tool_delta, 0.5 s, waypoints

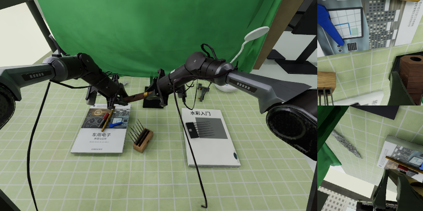R -22 380 403, -68 71 19, 8 33 -94, 21. L -126 422 410, 43 87 23, -3 -24 97, 28. Camera 515, 3 74 67, 100 -4 0

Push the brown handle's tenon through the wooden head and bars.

R497501502500499501511 L498499500501499501472
